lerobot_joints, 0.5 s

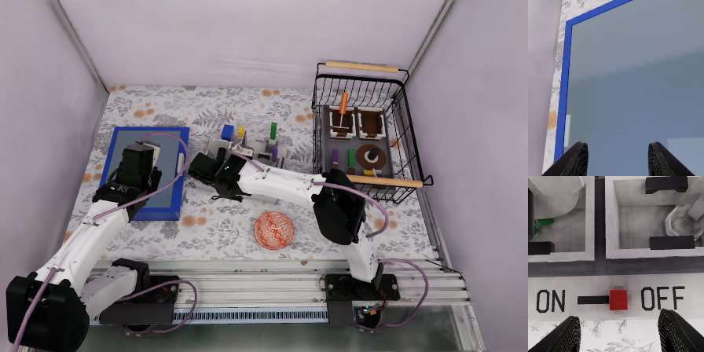R joints 63 119 99 -57 34 72, 291 41 127, 57 -11 -81, -23 -97 -2, 43. L joints -12 58 38 -26 -27 12, 293 319 171, 70 31 -64, -2 -89 -46, 35. Camera -165 8 937, 50 -4 -87, -2 -100 4
{"right_j1.pos": 62.9, "right_j2.pos": 118.9, "right_j3.pos": 98.5, "right_j4.pos": -57.3, "right_j5.pos": 34.1, "right_j6.pos": 71.8, "right_grip.pos": 46, "left_j1.pos": -11.7, "left_j2.pos": 57.6, "left_j3.pos": 38.1, "left_j4.pos": -26.0, "left_j5.pos": -26.7, "left_j6.pos": 11.9, "left_grip.pos": 38}

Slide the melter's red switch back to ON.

{"right_j1.pos": 60.5, "right_j2.pos": 123.0, "right_j3.pos": 90.9, "right_j4.pos": -45.5, "right_j5.pos": 33.0, "right_j6.pos": 67.9, "right_grip.pos": 47, "left_j1.pos": -11.7, "left_j2.pos": 57.6, "left_j3.pos": 38.1, "left_j4.pos": -26.0, "left_j5.pos": -26.7, "left_j6.pos": 11.9, "left_grip.pos": 37}
